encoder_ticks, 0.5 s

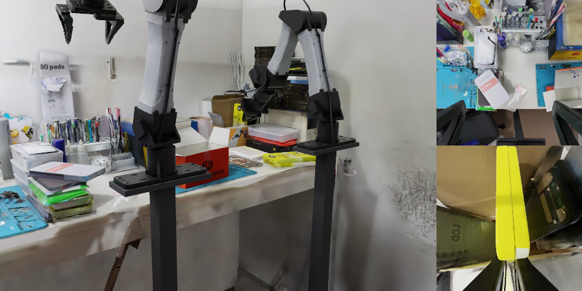R joints -10 111 50 19 -1 6, 459 -352 122, 74 -10 -67, -21 -97 -9, 12. L joints 13 77 98 -84 6 11, 274 326 410, 46 1 -89, 1 -100 0, 98. Camera -758 692 375, 78 -58 -22, -60 -80 0
1938,3310,2615,2264,2031,2112,12,2194,2926,3167,1089,2111,2177,98

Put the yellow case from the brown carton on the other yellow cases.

1937,3301,2607,2274,2027,2106,0,2194,2926,3167,1089,2111,2177,98
